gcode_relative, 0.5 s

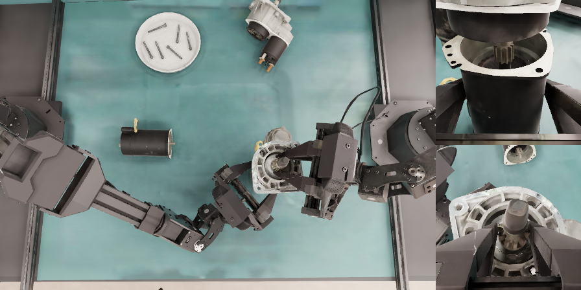R -85 -108 217, 17 78 -60, 98 -21 0, 24. L -86 -107 76, 65 -75 -14, -76 -65 -1, 61. Camera -164 13 799, 19 -2 -98, 1 -100 2

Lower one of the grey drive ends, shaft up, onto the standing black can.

T1 G91 G1 X0.3 Y-0.5 Z-0.3 A0.0 B0.1 C0.1 S0.0
T2 G91 G1 X0.0 Y0.0 Z0.0 A0.0 B0.0 C0.0 S19.5
